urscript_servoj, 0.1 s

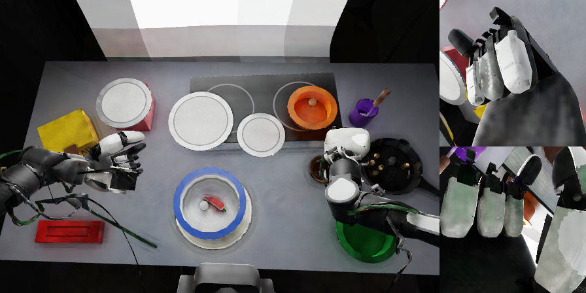R joints -39 -57 45 -85 -62 40, 402 -263 75, 10 31 -94, -95 32 1, 17, tips 44 93 65, 46 49 71, 26 75 5, 39 74 -10, 51 73 -28. L joints 34 -41 61 -20 39 -74, 440 212 144, 81 -56 -16, -13 9 -99, 24, tips 19 -97 76, 19 -46 77, 18 -73 13, 35 -73 3, 51 -72 -7. Camera 150 -8 870, 36 4 -93, 2 -100 -4
servoj([-0.6869, -0.9890, 0.7802, -1.4910, -1.0758, 0.6957]) # right
rq_move(211) # right
set_thumb([0.044, 0.093, 0.065]) # right
set_index([0.046, 0.049, 0.071]) # right
set_middle([0.026, 0.075, 0.005]) # right
set_ring([0.039, 0.074, -0.010]) # right
set_little([0.051, 0.073, -0.028]) # right
servoj([0.5937, -0.7199, 1.0573, -0.3573, 0.6860, -1.2858]) # left
rq_move(190) # left
set_thumb([0.019, -0.097, 0.076]) # left
set_index([0.019, -0.046, 0.077]) # left
set_middle([0.018, -0.073, 0.013]) # left
set_ring([0.035, -0.073, 0.003]) # left
set_little([0.051, -0.072, -0.007]) # left

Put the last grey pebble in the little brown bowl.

servoj([-0.6652, -0.9553, 0.7673, -1.4681, -1.0603, 0.6772]) # right
rq_move(197) # right
set_index([0.046, 0.050, 0.071]) # right
rq_move(179) # left
set_thumb([0.019, -0.096, 0.076]) # left
set_index([0.019, -0.047, 0.077]) # left
